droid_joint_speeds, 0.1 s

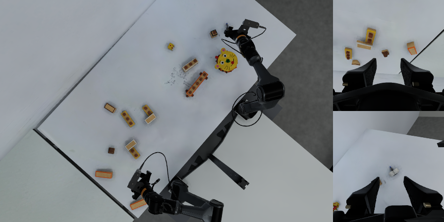R joints -35 90 -55 -17 14 45, 340 -550 104, 50 -43 -75, -82 -52 -25, 63. L joints 30 48 -41 -16 53 26, 212 369 167, 55 11 -83, -19 98 0, 50. Camera 284 52 1340, 3 -3 -100, -75 -66 0

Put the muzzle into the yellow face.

[-0.25, 0.13, 0.33, 0.02, -0.88, -0.69, 0.35, 0.00, 0.00, 0.00, 0.00, 0.00, 0.00, 0.50]
